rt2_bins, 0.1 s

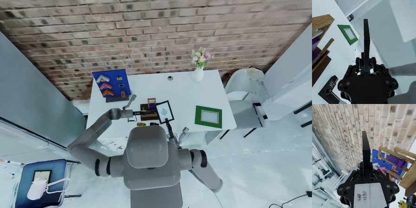R 321 -124 145, 81 25 53, 53 7 -84, 13. L 374 -22 183, 3 -100 -8, -53 -8 84, 30. Camera -121 -28 1220, 47 -2 -88, -7 -100 -1

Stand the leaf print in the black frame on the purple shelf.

0 128 128 128 128 128 128 255 128 124 127 128 128 128 144
